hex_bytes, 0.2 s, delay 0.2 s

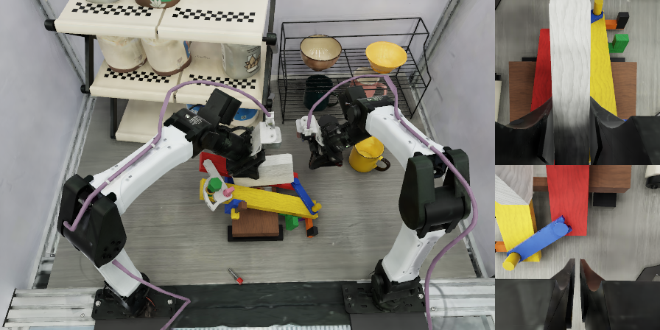R 163 826 520, -71 71 -3, -3 0 100, 5. L 14 758 463, 74 67 2, 3 0 -100, 28. Camera 953, -1 85 53, 100 1 0

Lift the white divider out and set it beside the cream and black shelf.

800800800800800800F2D7FD7FE7FA7F680B80AFFF
